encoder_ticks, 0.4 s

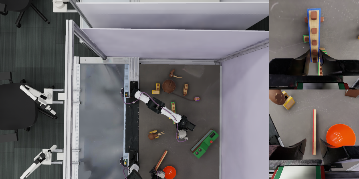R joints -40 87 49 -69 -52 -109, 212 -337 75, 36 73 -58, 88 -48 -5, 52. L joints -31 127 106 -52 23 50, 396 25 57, 3 -49 -87, -99 -10 2, 31. Camera 56 289 2009, -3 2 -100, 100 1 -3
1591,3036,2602,1257,1451,803,52,1697,3487,3252,1462,2314,2615,31

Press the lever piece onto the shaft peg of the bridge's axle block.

1574,3062,2550,1327,1390,766,52,1696,3488,3253,1457,2311,2607,0
